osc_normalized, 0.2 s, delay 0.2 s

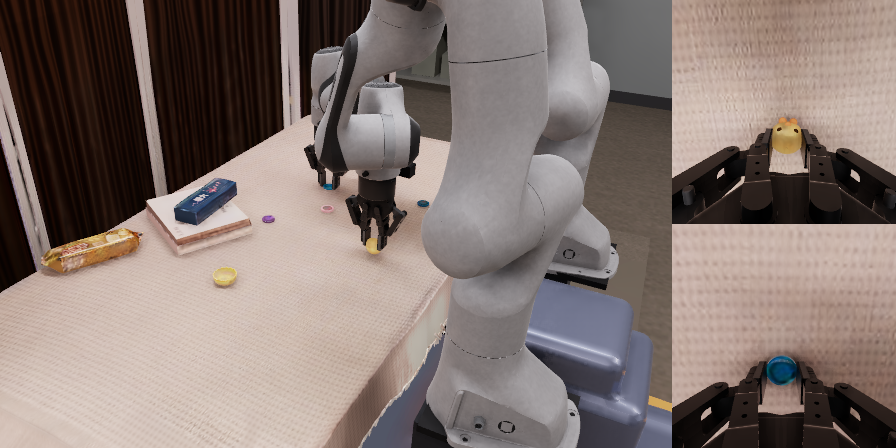R 541 -291 23, 1 0 -100, -100 0 -1, 27. L 312 -61 40, 0 1 -100, -100 10 0, 27. Camera -123 952 715, 40 -77 -50, -89 -46 1

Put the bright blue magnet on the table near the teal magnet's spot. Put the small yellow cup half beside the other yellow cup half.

[-0.080, 0.080, 0.038, 0.000, 0.000, 0.000, 1.00, 0.068, 0.066, 0.112, 0.009, -0.003, 0.118, 1.00]
